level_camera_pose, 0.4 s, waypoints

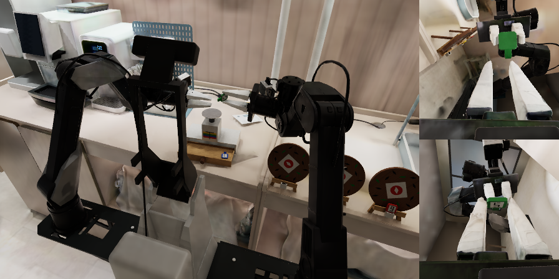R 52 365 719, -94 -5 35, 2 98 19, 25. L -8 380 718, 98 7 -18, 1 -95 -30, 24. Camera 652, 0 59 81, 100 0 0
R513591430406495535502598519025 L498595430598507482501405470024

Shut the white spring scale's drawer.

R528606419430518569532595507019 L494619427583551523555431453030
